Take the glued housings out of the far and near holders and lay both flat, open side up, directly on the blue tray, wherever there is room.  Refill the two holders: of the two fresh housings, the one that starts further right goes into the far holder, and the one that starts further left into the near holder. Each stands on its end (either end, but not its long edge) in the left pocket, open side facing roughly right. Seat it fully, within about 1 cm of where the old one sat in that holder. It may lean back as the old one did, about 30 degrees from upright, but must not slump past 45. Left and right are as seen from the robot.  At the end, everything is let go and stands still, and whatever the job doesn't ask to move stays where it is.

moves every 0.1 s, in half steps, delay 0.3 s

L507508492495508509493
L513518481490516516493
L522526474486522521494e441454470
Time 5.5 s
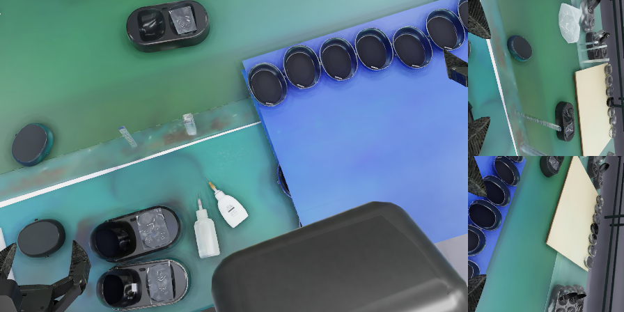C581 R596736344448558563577501564095e597693224 L420740257496561579600501505095e469667140

L524532468483524524500e426448469
L530536464479530522500
L529532466482530521500
L526528469484530522500
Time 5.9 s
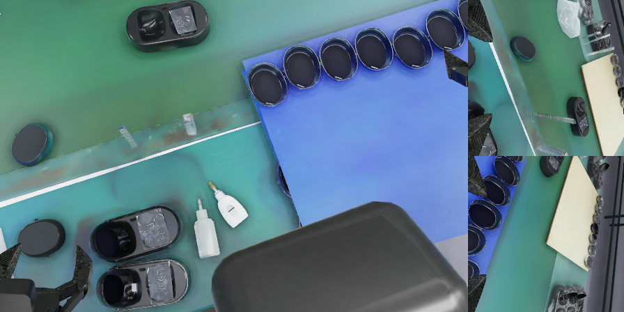C581 R596736344448558563577501564095e597693224 L422744253496567574598516491089e463662137

L529532468482530519500
L528530470484530520500
L526530469484530520500
L528530470483532517500
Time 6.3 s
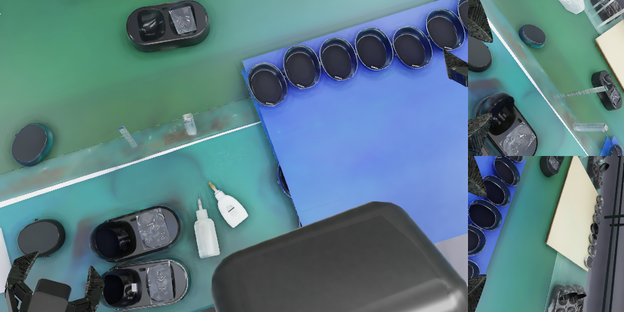C581 R596736344448558563577501564095e597693224 L427750246500576565590528467089e452655135

L528530470484532515500
L528530470486534516500
L527532465484534515500
L526532465484534514500
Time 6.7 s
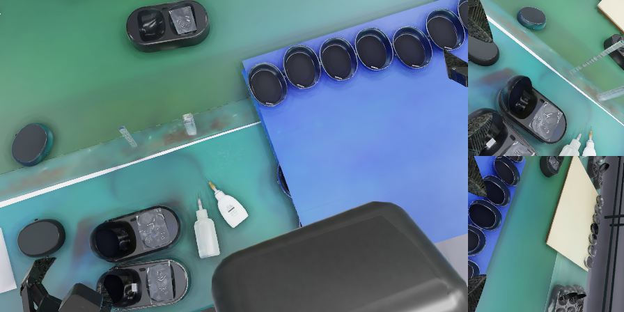C581 R596736344448558563577501564095e597693224 L431756241502582557576536445089e444652135

L527532465485534512500
L525530466486532510500
L521526471488528509500
L514522478491522507500
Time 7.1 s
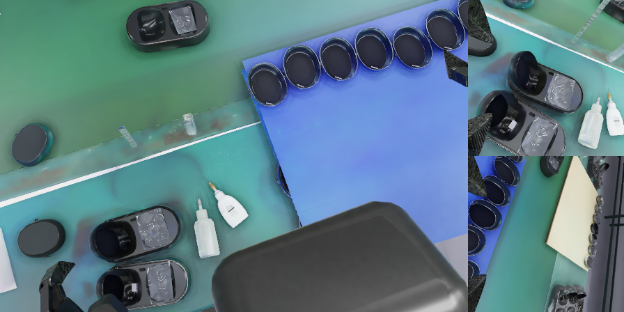C581 R596736344448558563577501564095e597693224 L436762235505588547555537425089e435649138

L509514486494512504500
L508510490495510502500
L508510490495512502500
L506510489495512502500
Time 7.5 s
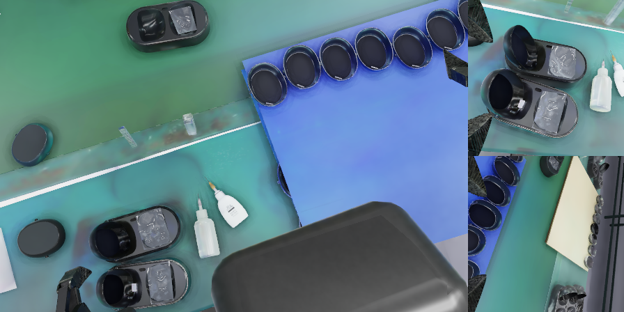C581 R596736344448558563577501564095e597693224 L439766231507591541541534416089e429648141

L506510489495510502500
L507510492497510503500
L507510492497512503500
L505508491497510503500
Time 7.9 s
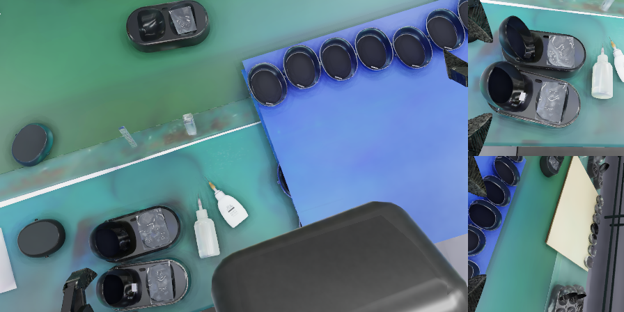C581 R596736344448558563577501564095e597693224 L440768229509593537534532412089e427648142

L502504494
hold
hold
hold
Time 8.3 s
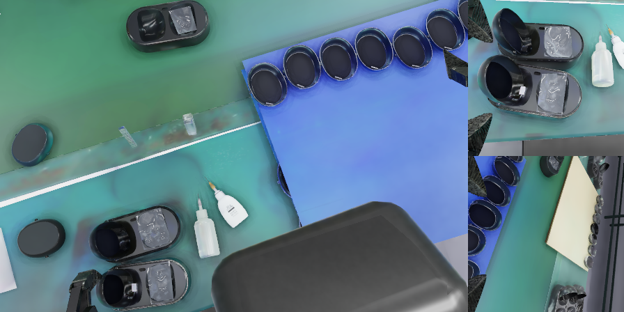C581 R596736344448558563577501564095e597693224 L441769228509593535528531409089e425648144

L501520504496496501500
L501536509493492502500
L503530514496494501500
L503524514
L500522511
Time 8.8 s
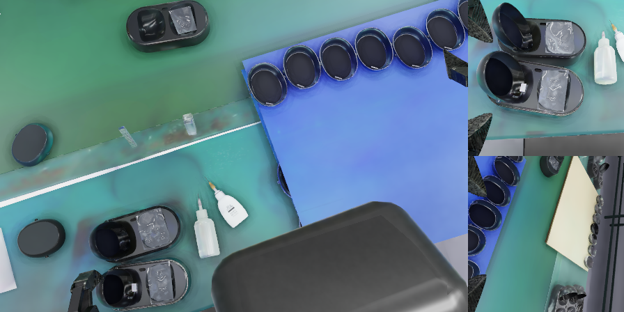C581 R596736344448558563577501564095e597693224 L441772227507594532530529409089e426651145

L501520509
L503516510
L502514507
L502512505
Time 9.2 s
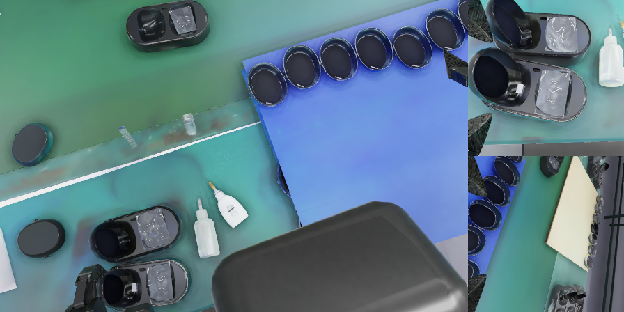C581 R596736344448558563577501564095e597693224 L441777229507595531531528409089e427656147

L502512507
L502512507
L502510507
L501504504500498500460
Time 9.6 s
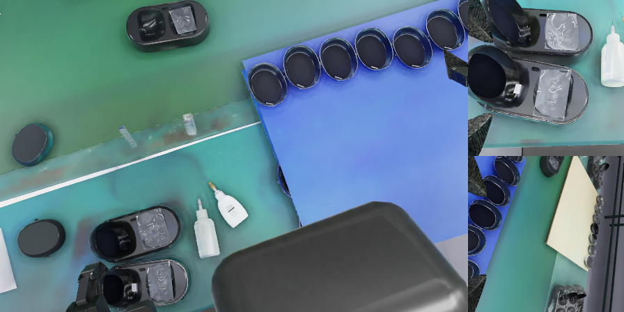C581 R596736344448558563577501564095e597693224 L442780230507595531531528409089e428659148

L501500504500498500460
L501500503500500500460
L503500503502500501460
L503500503502500501460
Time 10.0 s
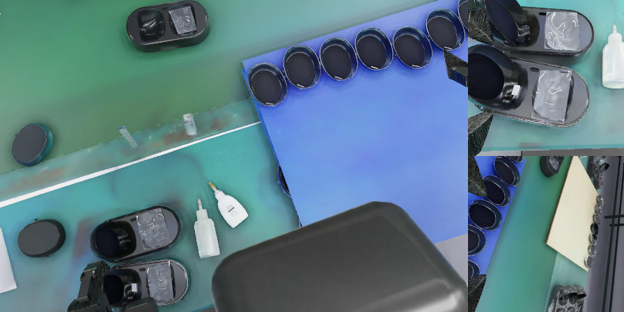C581 R596736344448558563577501564095e597693224 L442781231507595531531527409078e428660148

L503500503503500499460
hold
hold
hold
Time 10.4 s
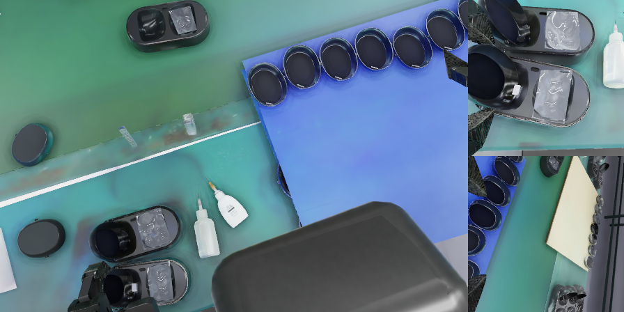C581 R596736344448558563577501564095e597693224 L442781231507595531531528409078e428660148

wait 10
L503478503
L503456503
L513444505501500496490
L528444506501500492490
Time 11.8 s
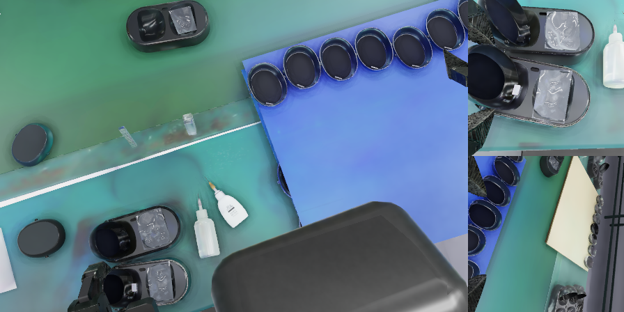C581 R596736344448558563577501564095e597693224 L442780231507595532531528409078e428659147

L548462513503500486490
L562480518504500482490
L572492520505502481490
L574496525505502481490
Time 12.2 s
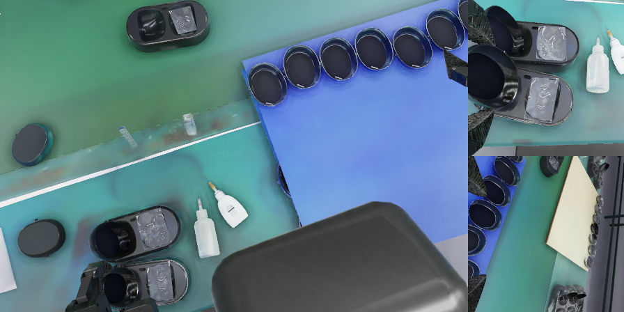C581 R596736344448558563577501564095e597693224 L447770232512594533533527410078e427656146

L571500526505500481490
L570500523505500481490
L570502523505500481490
L570502523507500481490
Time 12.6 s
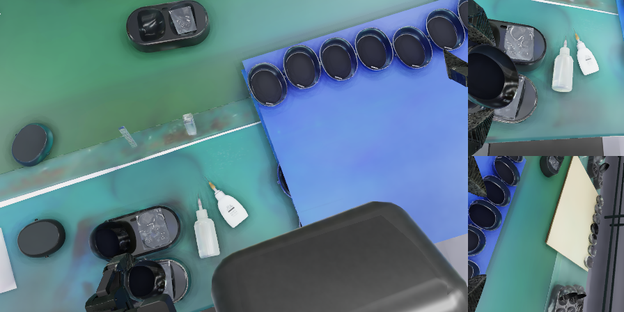C581 R596736344448558563577501564095e597693224 L461769236525590535536525410078e430659146

L570502525507500481490
L570504523505502481490
L570504525505502481490
L570502525505500481490
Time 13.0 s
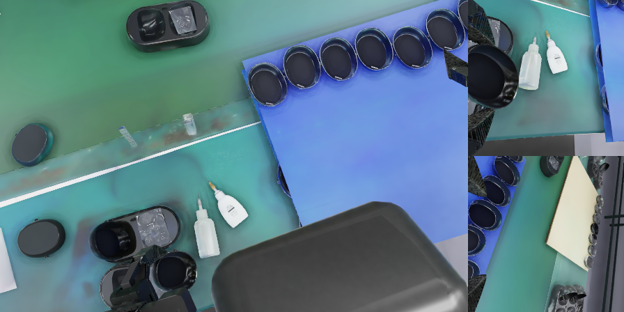C581 R596736344448558563577501564095e597693224 L476770240537585538539523411078e433664148

L571502526505500481490
L570502525505500481490
L570502525505500481490
L570504525505500481490
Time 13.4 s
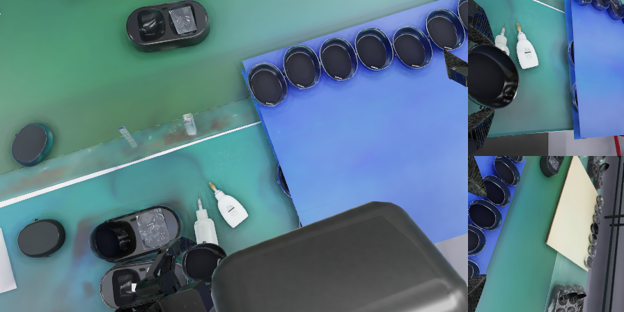C581 R596736344448558563577501564095e597693224 L490770244549578540541520411078e437670150

L570504525505502481490
L570502525505502481490
L570502525505500481490
L570502525505500481490
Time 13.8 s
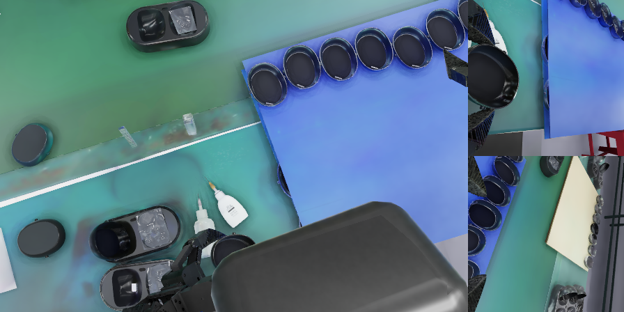C581 R596736344448558563577501564095e597693224 L504771248560569541543517411078e442677154

L570504525505500481490
L570504525505500481490
L570504523504502482490
L570502525504502482490
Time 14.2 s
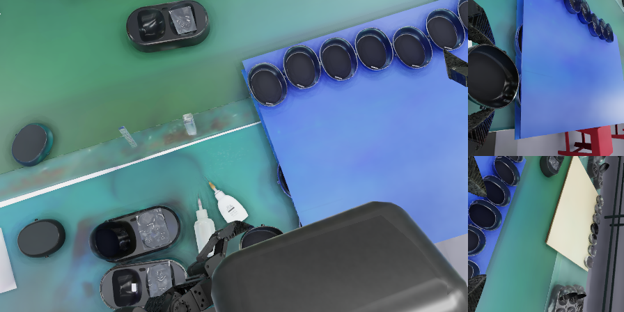C581 R596736344448558563577501564095e597693224 L518772253569559543544513411078e448683160

L569502527505500481490
L570504525505500481490
L568508523505502481490
L568508524505502481490
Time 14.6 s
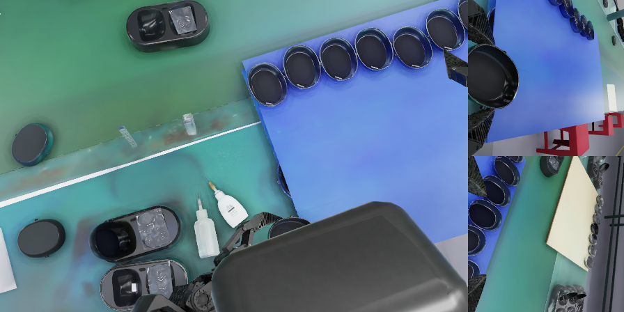C581 R596736344448558563577501564095e597693224 L533772257576548544545510411078e455689167

L538506518502500490490
L534508517501500492490e503516544
L537510515502500488490e504518555
L540512512503504491490
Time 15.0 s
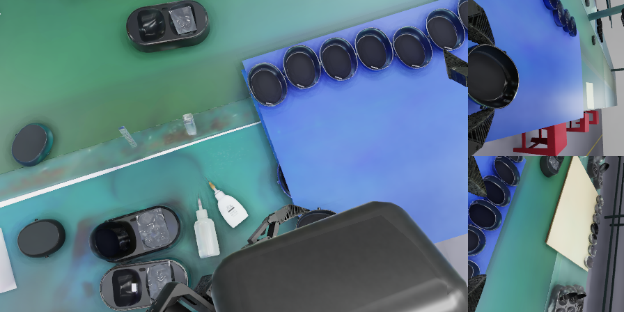C581 R596736344448558563577501564095e597693224 L545774260582537544545507411078e461694177

L526508511502502494490
L514512507
L507518505
L505518504e496506539
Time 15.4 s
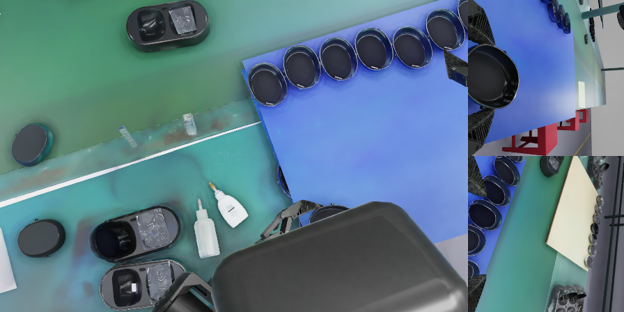C581 R596736344448558563577501564095e597693224 L551776262584531544544505411078e463697185

L504514506501500498490e492506540
L504514501
L503514503
L505510504
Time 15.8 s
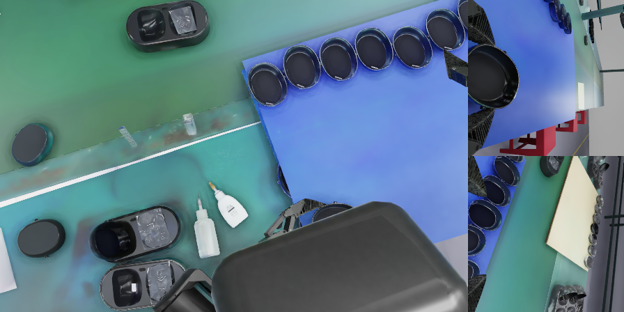C581 R596736344448558563577501564095e597693224 L552779263584530544545504411078e464698190

L505510504501498498490
L503506503e502502529
L501504503500500500518e495502519
L500504500502502501518
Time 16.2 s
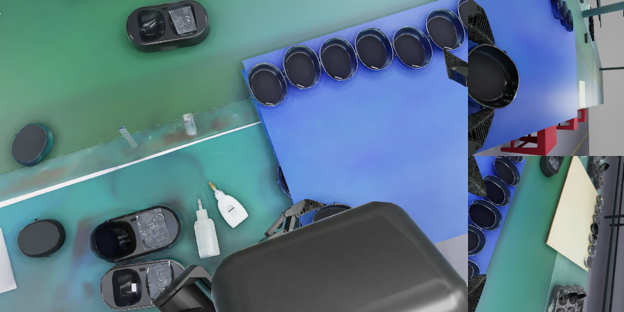C581 R596736344448558563577501564095e597693224 L553781263585530544545504411078e465698195

L498504499500500500516
L501500503500500500509
hold
hold
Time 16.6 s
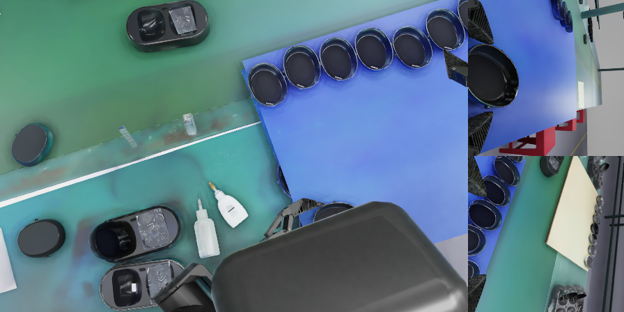C581 R596736344448558563577501564095e597693224 L553782263585529544545504411092e465698198

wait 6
L495480496
L489460494
L472452490499500504500
L459452489497500509500
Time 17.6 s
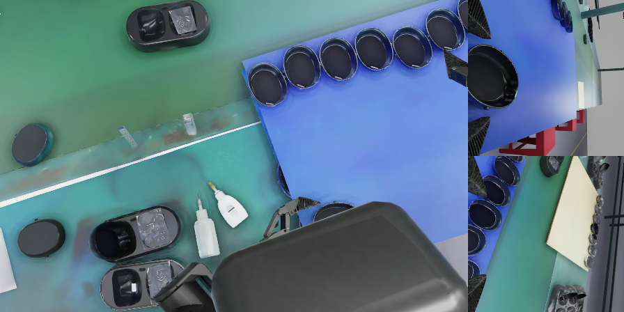C581 R596736344448558563577501564095e597693224 L553781263585530544545505411095e462698195

L444462490494500517500
L437472492493500521500
L432482493492500523500
L432486494492500523500
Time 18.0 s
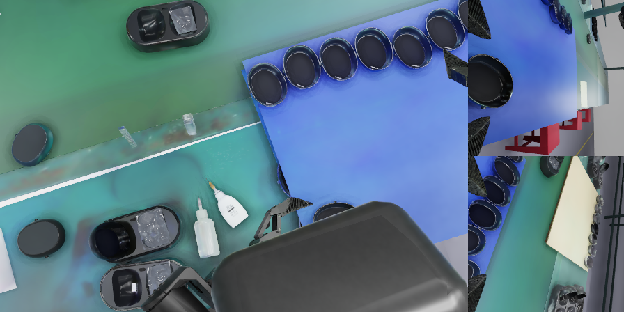C581 R596736344448558563577501564095e597693224 L545773262582538542544505410095e451694184

L432488494491500524500
L431490496491500524500
L431492496491500524500
L429494496491502524500
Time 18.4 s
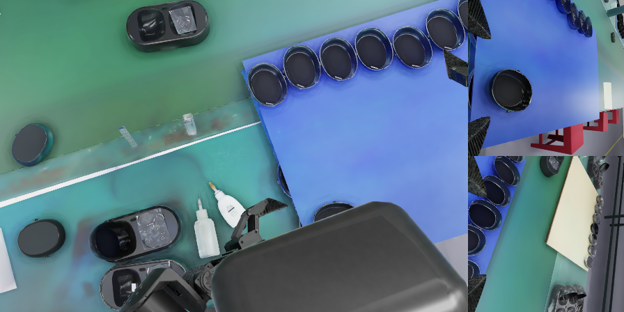C581 R596736344448558563577501564095e597693224 L531772260574554539543506410095e441689176

L431494496491502524500
L430494498493500525500
L430494498491500524500
L431496496491502524500
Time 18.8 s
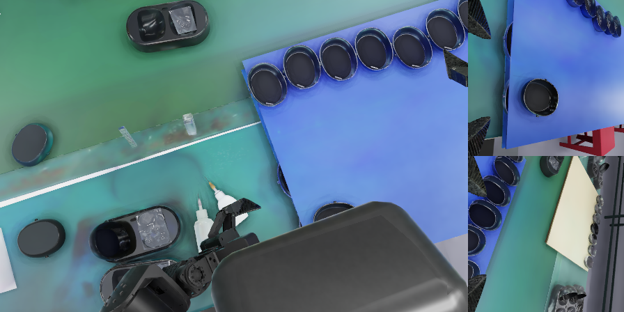C581 R596736344448558563577501564095e597693224 L517772259564570533540507409095e434685174

L429494502491502524500
L432494501491502524500
L432494501491502524500
L432494499491502524500
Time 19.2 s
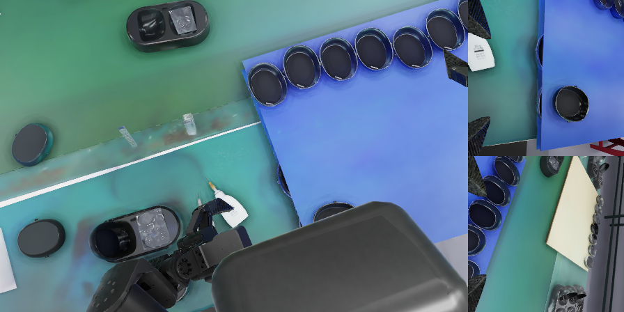C581 R596736344448558563577501564095e597693224 L502772257550582527538507408095e429683175

L432494501491502524500
L432494499491502524500
L432496501491502524500
L432496499489504524500
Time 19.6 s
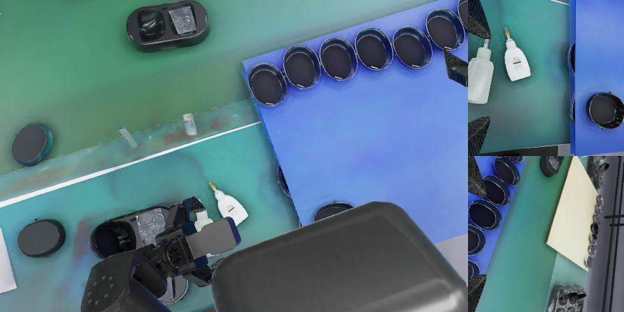C581 R596736344448558563577501564095e597693224 L488771256535592519536506407095e425682179

L432496501489504526500
L431496503490502526500
L432498501491502524500
L429498498489504524500
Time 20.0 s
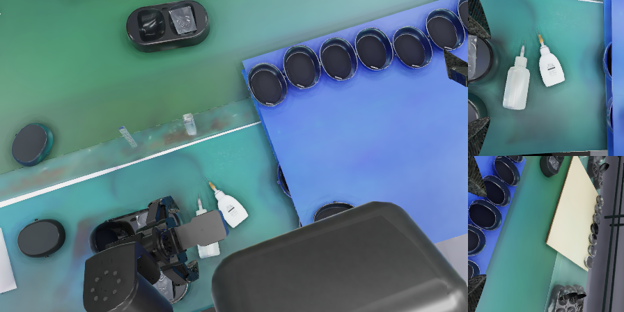C581 R596736344448558563577501564095e597693224 L474771255518598511533504406095e421681186

L426498499489504526500
L425498501490502526500
L434498500491502524500e496500524
L442498500491502520500e501502515
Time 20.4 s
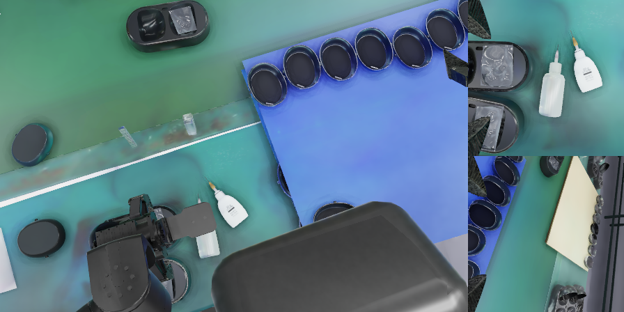C581 R596736344448558563577501564095e597693224 L460770254501600502530502405095e418680193

L458502498493500514500
L474500501497500508500
L479500499497500508500
L475500499497500509500
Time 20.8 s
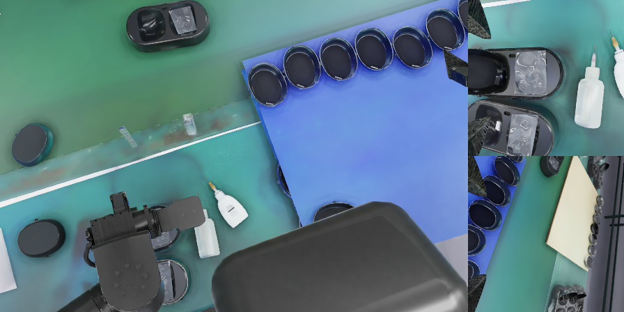C581 R596736344448558563577501564095e597693224 L448770254486599496529500404095e417680198

L477500500497500508500
L482498502498502506500
L483498500498502506500
L483500500498500506500
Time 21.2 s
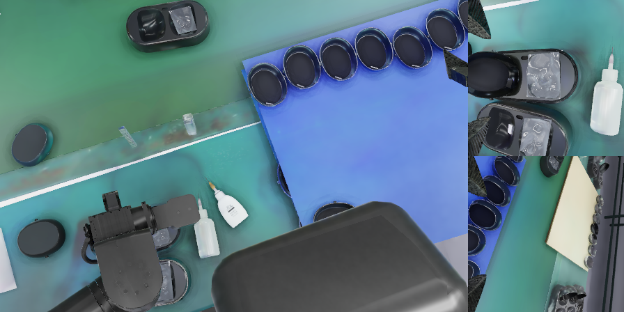C581 R596736344448558563577501564095e597693224 L444770253482598494529499404095e417680199

L483500500498500506500e505504498
L485500501498500506500e505504498
L491502497
L494500498
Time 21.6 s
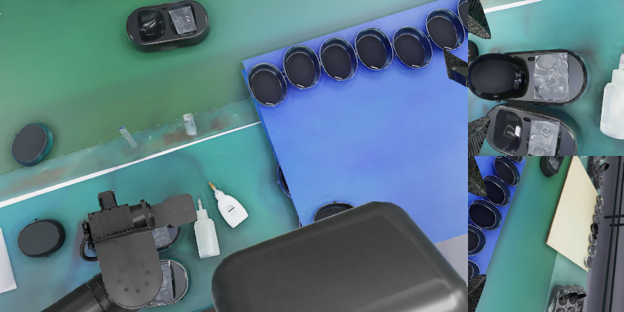C581 R596736344448558563577501564095e597693224 L441770253478597492528499404095e416679200

hold
hold
hold
hold
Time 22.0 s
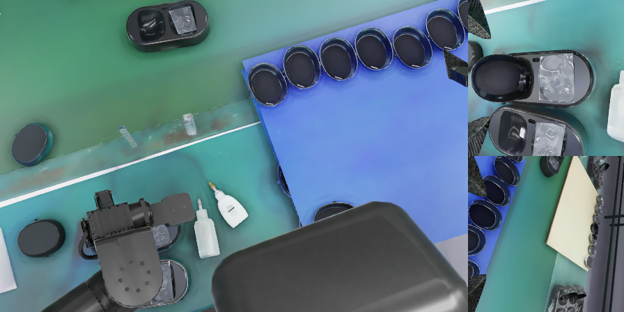C581 R596736344448558563577501564095e597693224 L440770253477597491528498404095e417680199

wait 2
L496518499503498497500
L492534497504498495500
L491530490501498496500
L490524492
L491524495
L492522497
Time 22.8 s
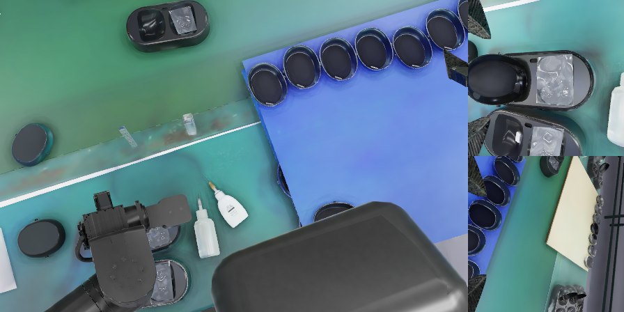C581 R596736344448558563577501564095e597693224 L439775253480598494529500404095e417680198

L496518499
L496514499
L497514497
L497514497
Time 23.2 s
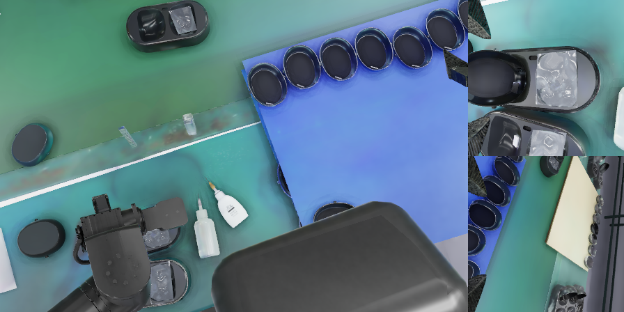C581 R596736344448558563577501564095e597693224 L438779252480598493529500404095e418680196

L496514499
L498512499
L498506499500498500460
L501502498500500500460
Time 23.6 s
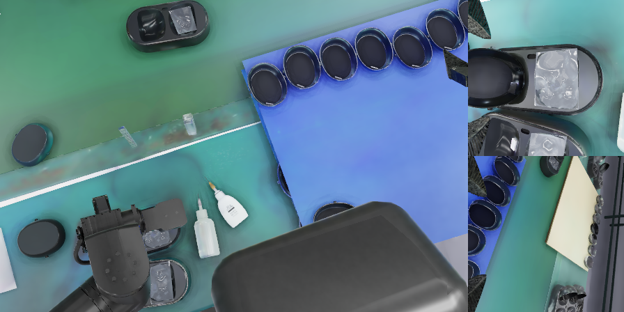C581 R596736344448558563577501564095e597693224 L437781252480598493529500404095e419681196

L498500499500500500460
L500500500500500500460
L500500500500500500460
L500500500500500500460
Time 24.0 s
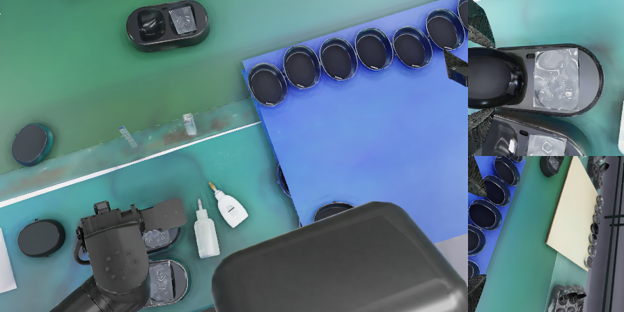C581 R596736344448558563577501564095e597693224 L437782252480598493529500404075e419681196

L498500499500500500460
hold
hold
hold
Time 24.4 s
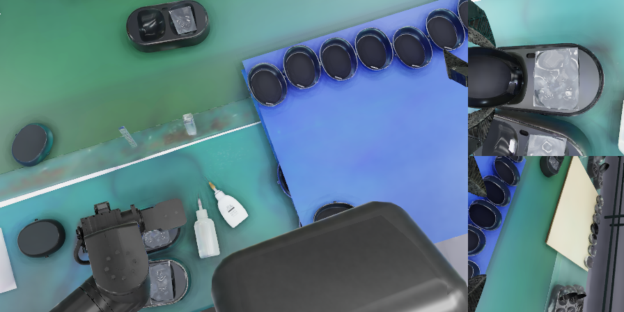C581 R596736344448558563577501564095e597693224 L437781252480598493529499404075e418680196

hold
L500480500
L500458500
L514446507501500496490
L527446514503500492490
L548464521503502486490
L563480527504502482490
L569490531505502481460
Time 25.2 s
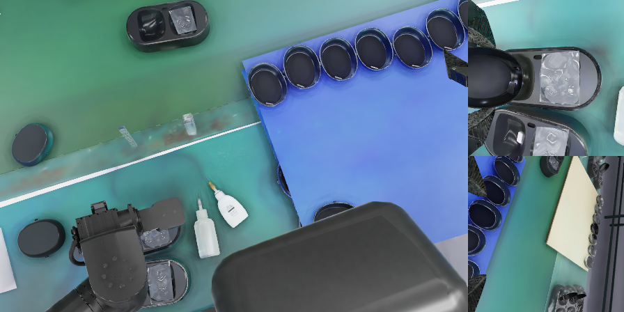C581 R596736344448558563577501564095e597693224 L439773252482598493530499405075e416679196

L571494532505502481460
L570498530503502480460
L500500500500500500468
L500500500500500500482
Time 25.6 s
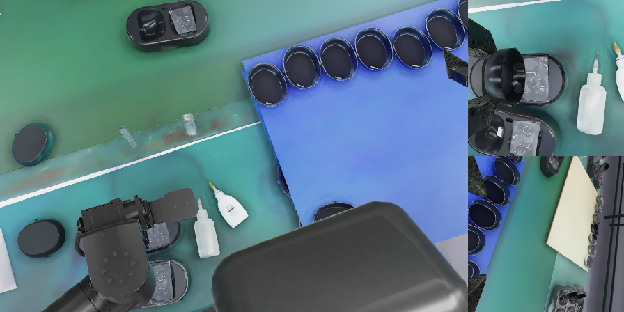C581 R596736344448558563577501564095e597693224 L452770257494600496528498404033e417680197

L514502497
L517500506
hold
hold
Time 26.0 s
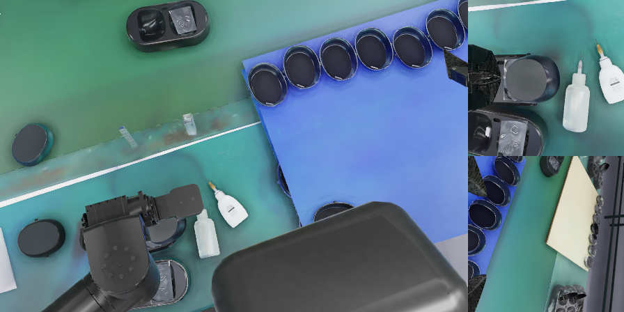C581 R596736344448558563577501564095e597693224 L455771258498600496528497404000e418681198

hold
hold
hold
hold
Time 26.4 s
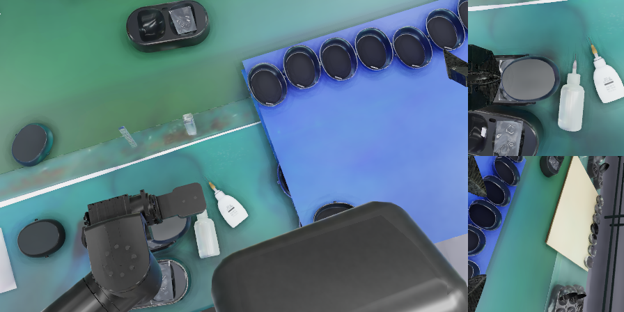C581 R596736344448558563577501564095e597693224 L455771259498600496528497404000e419682198

hold
L507500481500502506540
L515500465500504513540
L532504446498510518540
L536504443498512523540
L537506445495512526540
L533506457495512530540e572544496
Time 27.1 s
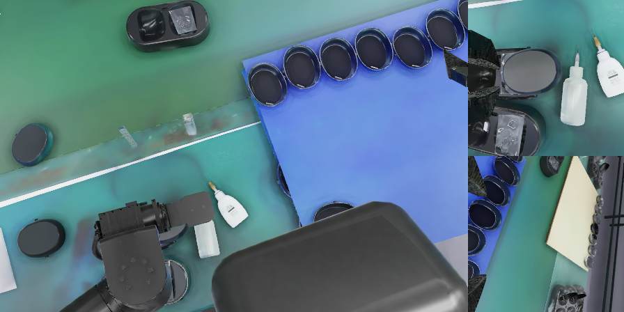C581 R596736344448558563577501564095e597693224 L457770254489599497525500403036e422684198

L526506492495514532535e633558408
L523512500490510533523
L507512509489502530512e654534422
L506516506488500521500e606518477
